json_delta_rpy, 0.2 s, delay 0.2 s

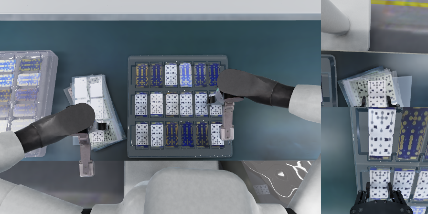R 345 -151 26, -1 0 -100, -2 100 0, 40. L 249 282 44, 0 0 -100, -8 100 0, 49. Camera 131 55 1137, 18 0 -98, 0 -100 0

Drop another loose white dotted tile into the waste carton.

{"right": {"position": {"x": -0.5, "y": 18.1, "z": 1.6}, "rotation": {"roll": 0.1, "pitch": 0.0, "yaw": 0.1}, "grip": 0.68}, "left": {"grip": 0.69}}
